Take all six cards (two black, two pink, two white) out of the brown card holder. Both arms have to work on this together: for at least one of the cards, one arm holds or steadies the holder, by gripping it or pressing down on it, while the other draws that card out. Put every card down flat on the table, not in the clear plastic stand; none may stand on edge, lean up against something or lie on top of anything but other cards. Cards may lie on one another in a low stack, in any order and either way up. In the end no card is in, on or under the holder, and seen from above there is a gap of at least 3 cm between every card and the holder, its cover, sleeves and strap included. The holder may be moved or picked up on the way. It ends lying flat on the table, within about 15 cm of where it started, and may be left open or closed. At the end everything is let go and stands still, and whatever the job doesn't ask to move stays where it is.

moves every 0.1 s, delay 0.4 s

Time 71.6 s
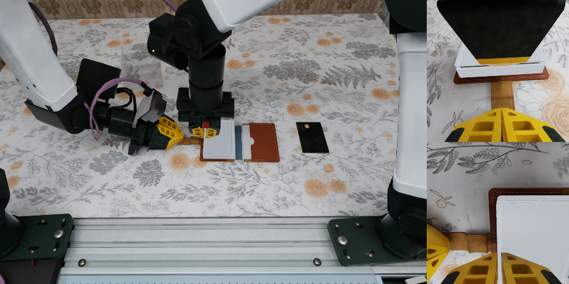C550 R493605345489599501599511496003 L481610346593537497495504400000

R504493499499499503500 L494509494495498505500
R504493499 L495509494495498505500
R504493499 L495509494495498505500
R503496499 L495509494495498505500
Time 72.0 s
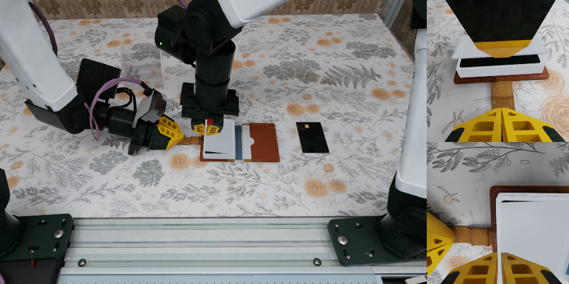C550 R493605345487599501599513496003 L481610346593537497495504400000

R502498499 L494509494495498505500
R502499499 L494509494495498505500
R502499499 L494509494495498505500
R502499499 L495509494495498505500
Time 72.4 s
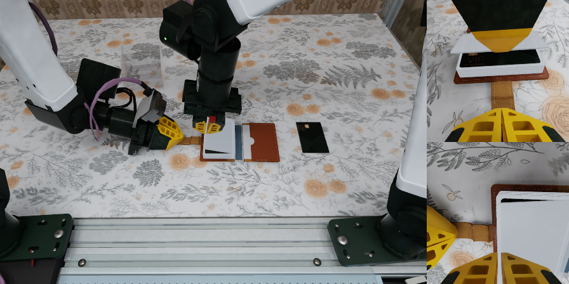C550 R493603345484599500599516497003 L481610346593537497495504400000

R502499499 L495509494495498505500
L495509494495498505500
L494509494495498505500
L494509494495498505500
R495490501501497514500 L494509494495498505500
R488481502502495530500 L495509494495498505500
R492475502503495540500 L495509494495498505500
R493473502503495543500 L494509494495498505500
R495475502503494544500 L494509494495498505500
R497475502504493545500 L494509494495498505500
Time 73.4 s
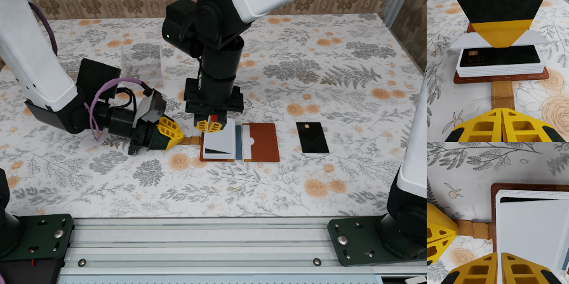C550 R494602345479598500598521498003 L481610346593537497495504400000

R500478502505493544500 L495509494495498505500
R502480502505493542500 L495509494495498505500
R504485500505494537500 L495509494495498505500
R506488499505494533500 L494509494495498505500
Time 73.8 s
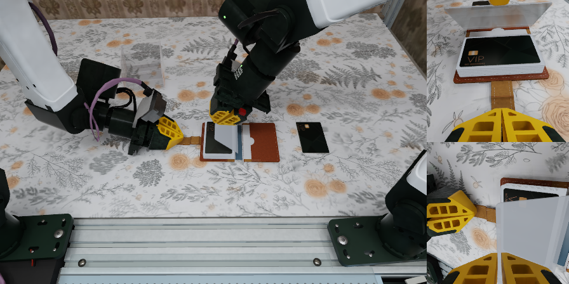C550 R500595345441581501581559497003 L481610346593537497495504400000

R509493498505495527500 L494509494495498505500
R512497497503496522500 L494509494495498505500
R512501496502496515500 L495509494495498505500
R512504496501497511500 L495509494495498505500
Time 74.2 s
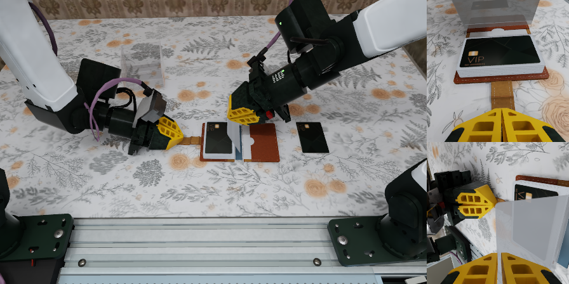C550 R505592345417556502556583497003 L481610346593537497495504400000

R511506496501497508500 L494509494495498505500
R511507496500497506500 L494509494495498505500
R508506497500498504500 L494509494495498505500
R505505497 L495509494495498505500
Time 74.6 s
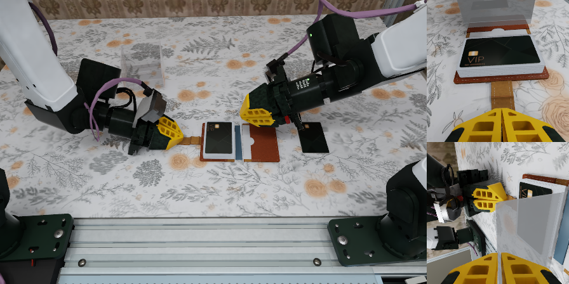C550 R510591344410544503544590497002 L481610346593537497495504400000

R502503498 L495509494495498505500
R500501500 L495509494495498505500
R499500500501498502528 L494509494495498505500
R498500500501498502528 L494509494495498505500
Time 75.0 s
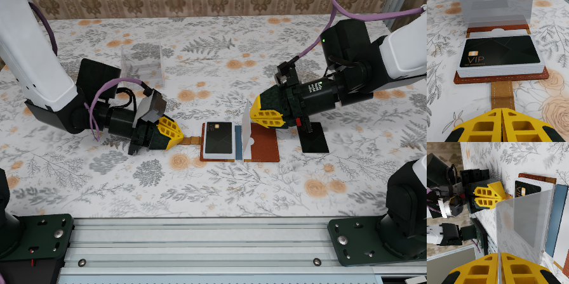C550 R515592344408540503540592497002 L481610346593537497495504400000

R497499502502498503516 L494509494495498505500
R496498504503498503500 L495509494495498505500
R496497504504498503500 L495509494495498505500
R496497504504498503500 L495509494495498505500
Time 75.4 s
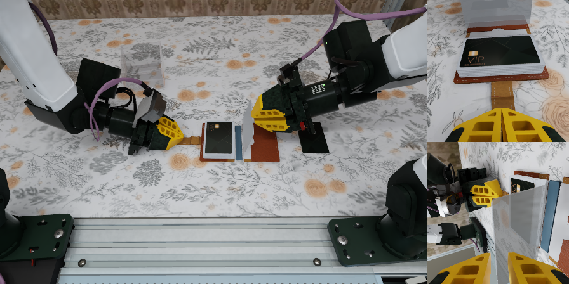C550 R516593344409541502540591495021 L481610346593537497495504400000

R504507499499500488520 L494509494495498505500
R512515494494501473521 L494509494495498505500
R514513497495502460511 L494509494495498505500
R512507499498501453500 L495509494495498505500
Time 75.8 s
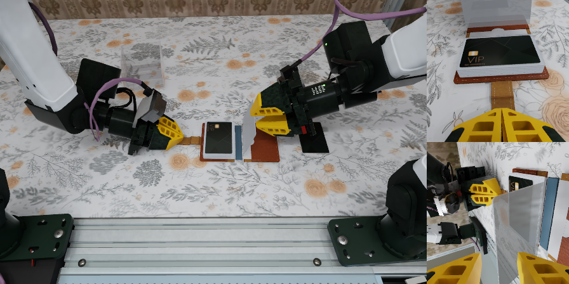C550 R516593343409541502541591494029 L481610346593537497495504400000

R510505500500501452500 L495509494495498505500
R512507501501502452500 L495509494495498505500
R517511501500503455500 L494509494495498505500
R520515502500503457500 L494509494495498505500
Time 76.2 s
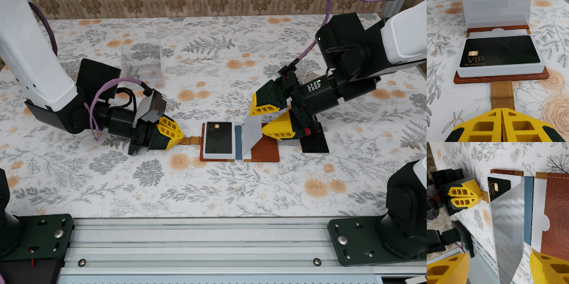C550 R517595343423564500564577493050 L481610346593537497495504400000

R529520502500504462500 L494509494495498505500
R534520501500503466500 L494509494495498505500
R538520502501504471500 L495509494495498505500
R536520504502503474500 L495509494495498505500
